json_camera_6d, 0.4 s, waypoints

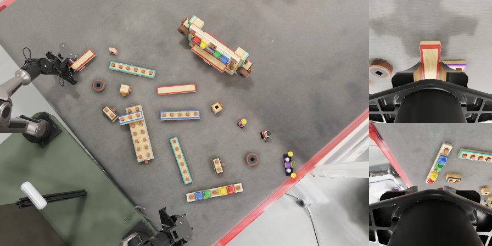R 3 342 1249, 49 -16 86, -48 -87 11, 44. L -463 -222 1505, 25 -10 96, -67 -73 10, 31. Camera 1498, 0 -14 -99
{"right": {"position": [0.003, 0.342, 1.249], "rotation": [-0.727, 0.469, 0.502, -0.484, -0.868, 0.112], "gripper": 0.044}, "left": {"position": [-0.463, -0.222, 1.505], "rotation": [-0.697, 0.672, 0.249, -0.672, -0.734, 0.100], "gripper": 0.031}}

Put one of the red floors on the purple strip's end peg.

{"right": {"position": [0.002, 0.342, 1.249], "rotation": [-0.727, 0.469, 0.501, -0.483, -0.868, 0.112], "gripper": 0.045}, "left": {"position": [-0.463, -0.218, 1.511], "rotation": [-0.702, 0.669, 0.242, -0.666, -0.738, 0.108], "gripper": 0.017}}
